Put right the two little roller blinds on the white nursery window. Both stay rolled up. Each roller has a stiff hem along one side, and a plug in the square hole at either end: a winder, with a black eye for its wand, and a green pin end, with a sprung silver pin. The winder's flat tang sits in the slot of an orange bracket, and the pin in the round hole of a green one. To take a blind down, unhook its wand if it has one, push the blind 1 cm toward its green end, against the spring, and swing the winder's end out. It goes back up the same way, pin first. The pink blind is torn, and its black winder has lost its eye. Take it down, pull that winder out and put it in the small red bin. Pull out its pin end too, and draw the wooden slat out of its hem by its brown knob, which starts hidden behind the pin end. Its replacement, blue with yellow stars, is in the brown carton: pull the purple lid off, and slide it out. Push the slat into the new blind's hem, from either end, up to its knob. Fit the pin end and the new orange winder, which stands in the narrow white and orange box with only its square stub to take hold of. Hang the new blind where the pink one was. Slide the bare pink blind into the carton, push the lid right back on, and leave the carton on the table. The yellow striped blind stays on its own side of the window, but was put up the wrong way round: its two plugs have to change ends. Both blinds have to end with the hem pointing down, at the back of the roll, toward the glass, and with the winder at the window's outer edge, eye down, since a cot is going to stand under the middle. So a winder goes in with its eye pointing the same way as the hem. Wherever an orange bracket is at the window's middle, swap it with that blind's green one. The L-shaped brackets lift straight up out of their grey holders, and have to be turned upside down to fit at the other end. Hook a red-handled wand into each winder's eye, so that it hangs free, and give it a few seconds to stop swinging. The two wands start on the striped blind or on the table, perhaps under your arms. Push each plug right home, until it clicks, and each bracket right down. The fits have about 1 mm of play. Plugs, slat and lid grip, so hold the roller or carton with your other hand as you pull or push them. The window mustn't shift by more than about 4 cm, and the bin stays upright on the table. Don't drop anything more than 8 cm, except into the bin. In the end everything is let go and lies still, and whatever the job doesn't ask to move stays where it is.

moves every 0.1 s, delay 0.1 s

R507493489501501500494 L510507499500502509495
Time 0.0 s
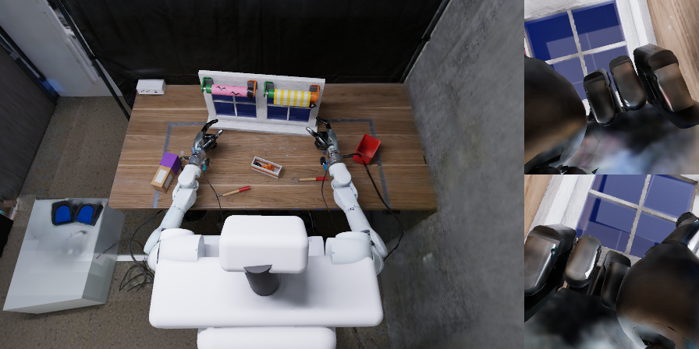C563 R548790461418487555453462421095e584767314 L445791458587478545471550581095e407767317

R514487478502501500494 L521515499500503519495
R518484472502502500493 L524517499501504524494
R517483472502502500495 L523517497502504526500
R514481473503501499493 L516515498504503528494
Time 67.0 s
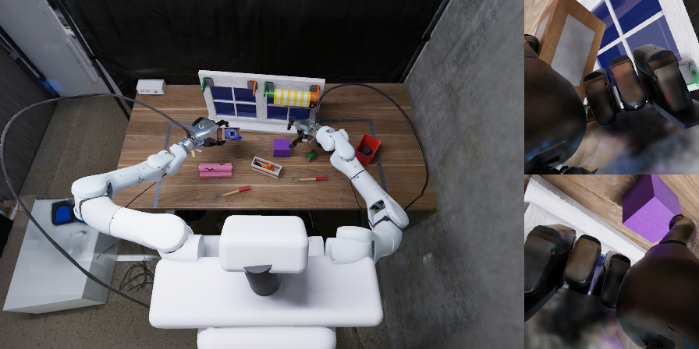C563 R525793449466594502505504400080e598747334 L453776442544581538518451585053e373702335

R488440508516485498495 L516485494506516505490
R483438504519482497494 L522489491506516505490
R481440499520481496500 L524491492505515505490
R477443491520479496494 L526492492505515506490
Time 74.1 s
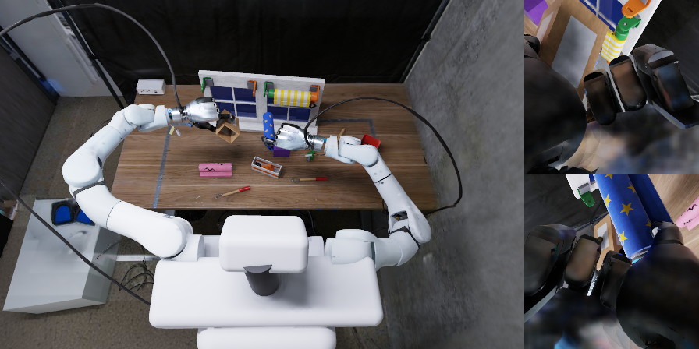C563 R501747414450567555577564492040e610742323 L457745432542584533577447536052e377686341

R461531535510493496490 L494497498501499503490
R456533524511489493490 L499500500500499503490
R455536518511488490490 L502500502500499503490
R456539511512485486490 L506501504500498502490
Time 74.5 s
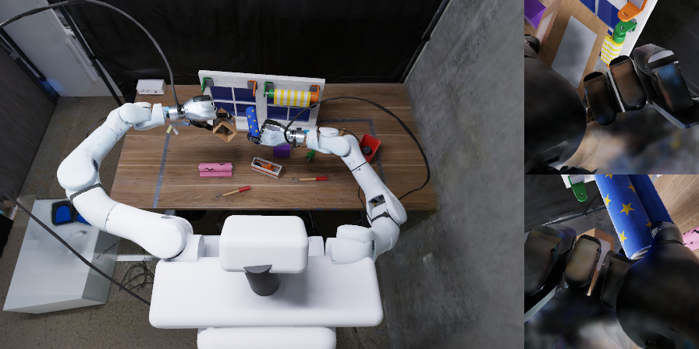C563 R484762429447560560581557514040e594746340 L454743432538586535578450537052e375684338

R458543507513484483490 L509500506501498502490
R467546505514483480490 L507501503
R473548503515482479490 L505500501
R487548507516482477490 L502501501
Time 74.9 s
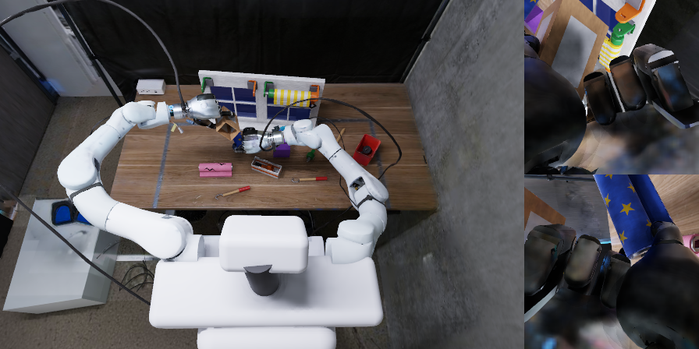C563 R469780430448562559585530543040e581741354 L457743434535586537579452538052e376684339

R496547508516483476490
R509544514516484475490
R516542517516484475490e478467523
R520544518515486477490e479471518
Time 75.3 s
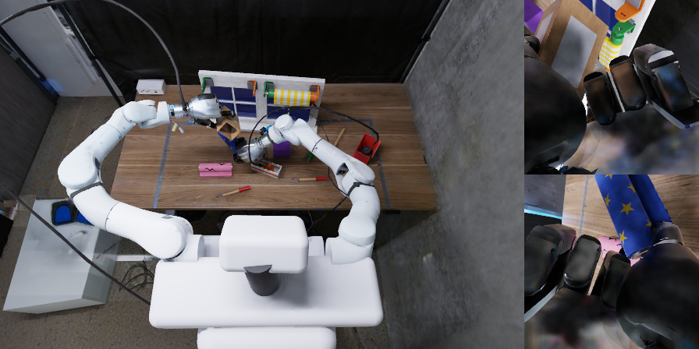C563 R468799433455566561575490566040e570732364 L457742434535586537579452538052e376683339

R523547517515487478490
R515542509508492487490
R506531503502498496490
R503519503e493499501
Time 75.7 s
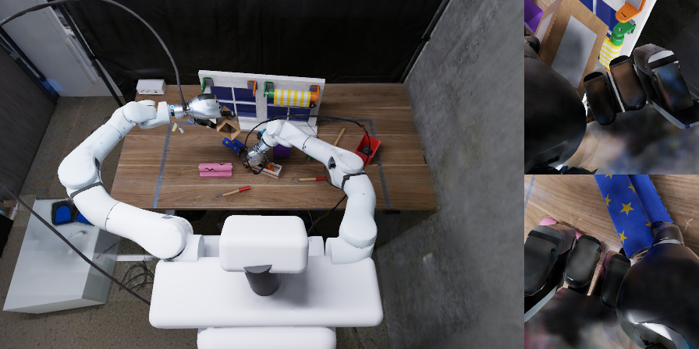C563 R473815438461566564559465572040e562727368 L457743434535586537579452538052e376684339

R502512502e495495503
R502504504
R502502505 Le501494500
R502502504 Le501494500
